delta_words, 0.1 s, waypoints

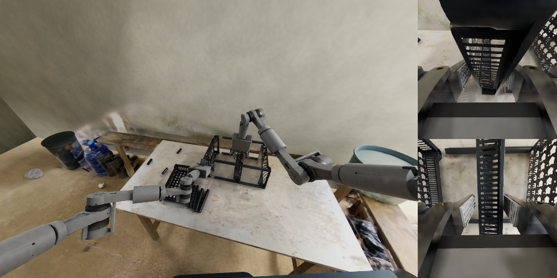R 172 605 633, 6 96 26, 96 1 -27, 45. L -21 656 624, 25 55 80, 96 -4 -27, 43. Base. Camera 748, -1 59 81, 100 2 0

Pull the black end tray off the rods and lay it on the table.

R tipaway 0 open 9 L left 20 up 13 near 4 tipnear 2 tipright 4 close 43 B500500500
